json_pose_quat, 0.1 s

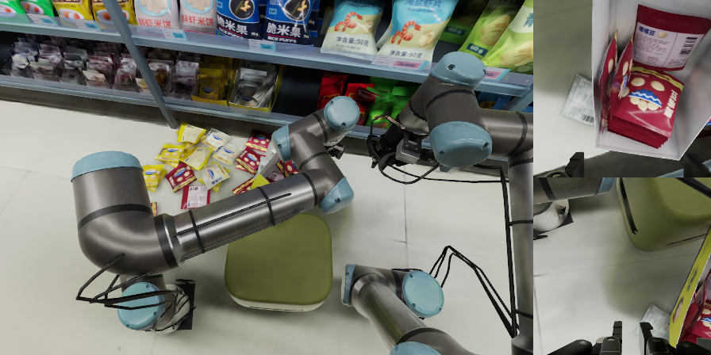R 316 -283 374, -2 11 -99, 39 92 9, 19. L 443 -142 272, 34 1 -94, 46 87 17, 88. Camera -39 23 1003, 46 0 -89, -4 -100 -2
{"right": {"position": [0.316, -0.283, 0.374], "rotation": [0.019, -0.197, -0.979, -0.052], "gripper": 0.019}, "left": {"position": [0.443, -0.142, 0.272], "rotation": [0.164, 0.247, 0.954, 0.048], "gripper": 0.088}}

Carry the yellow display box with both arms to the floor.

{"right": {"position": [0.312, -0.264, 0.365], "rotation": [0.034, -0.206, -0.976, -0.067]}, "left": {"position": [0.447, -0.124, 0.276], "rotation": [0.164, 0.257, 0.951, 0.050]}}
